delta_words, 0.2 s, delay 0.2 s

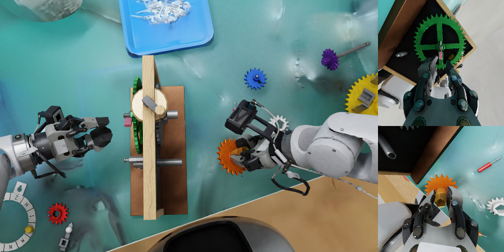R 108 862 93, -62 78 1, 55 43 72, 27. L -175 796 143, 91 22 34, -9 -72 69, 17. Camera 946, 0 98 18, 100 0 0

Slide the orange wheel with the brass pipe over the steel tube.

R left 15 up 10 near 3 tipnear 7 cw 7 tipleft 15 close 27 L right 0 close 1
